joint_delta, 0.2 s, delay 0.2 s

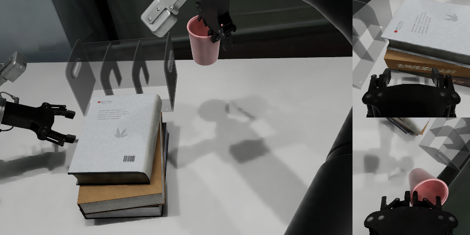R joints 91 27 -82 -63 -6 -3 79, 599 -147 250, 29 11 -95, 75 60 30, 5. L joints -33 42 30 -73 -14 17 -68, 509 177 97, 25 -76 -60, -95 -31 0, 67. Camera -12 -214 675, 67 19 -71, 12 -98 -15

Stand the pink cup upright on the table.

R440512395536508463395495
